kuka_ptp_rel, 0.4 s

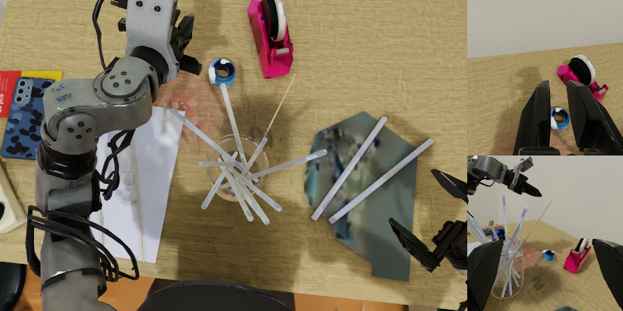R joints 36 -75 -25 -9 87 -34 68, 212 -226 270, 57 81 10, 81 -58 8, 78. L joints -76 40 -8 0 -88 68 50, 423 104 269, 89 -21 -41, -21 -98 5, 15. Camera 149 19 701, 20 -1 -98, 12 -99 4

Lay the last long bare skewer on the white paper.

R: GRIP(78.6)
L: PTP_REL {A1 -0.51, A2 -1.82, A3 -0.28, A4 -3.15, A5 0.22, A6 -1.42, A7 0.68}
L: GRIP(20.5)
